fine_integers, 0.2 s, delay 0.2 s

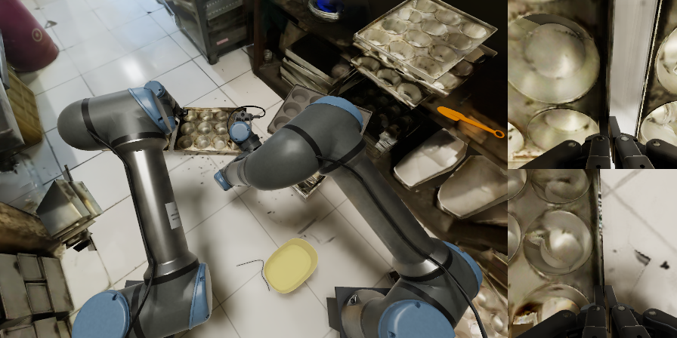R 713 78 57, 50 1 -87, 0 -100 -2, 4. L 834 412 58, 33 1 -94, 0 100 1, 3. Camera 76 1 1007, 44 2 -90, 3 -100 -1
71338,7808,5668,-30208,133,-8065,365,83424,41236,5787,78,28019,131,321

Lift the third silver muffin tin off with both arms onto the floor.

71308,7693,4985,-30238,118,-8044,0,83474,41421,5237,42,28017,154,10
